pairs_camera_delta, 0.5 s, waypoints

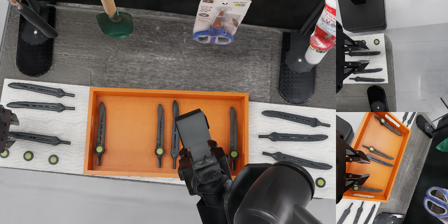R 58 73 871, -8 -30 95, 95 -30 -2, 31. L -317 37 898, 1 7 100, 16 -98 7, 25. Camera 950, 0 -21 -98

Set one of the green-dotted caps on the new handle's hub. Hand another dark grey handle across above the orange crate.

R: position x=+108 y=+37 z=-10 rotation rx=-19.5 ry=+5.0 rz=-26.4 grip=+1 | L: position x=+1 y=+0 z=+0 rotation rx=+0.0 ry=+0.1 rz=+0.0 grip=-1
